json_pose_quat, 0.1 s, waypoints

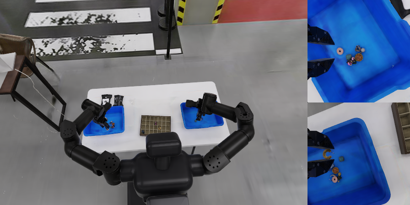R 437 -345 110, 1 0 -100, 95 -30 1, 24. L 423 391 70, 0 0 -100, -49 -87 0, 32. Camera -160 44 1437, 50 -3 -87, -7 -100 0
{"right": {"position": [0.437, -0.345, 0.110], "rotation": [0.001, 0.807, 0.591, 0.003], "gripper": 0.024}, "left": {"position": [0.423, 0.391, 0.070], "rotation": [0.001, -0.967, 0.254, -0.001], "gripper": 0.032}}

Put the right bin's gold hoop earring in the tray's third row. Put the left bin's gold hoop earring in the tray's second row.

{"right": {"position": [0.438, -0.345, 0.110], "rotation": [0.003, 0.806, 0.591, 0.002], "gripper": 0.016}, "left": {"position": [0.422, 0.393, 0.060], "rotation": [0.001, -0.968, 0.252, 0.000]}}
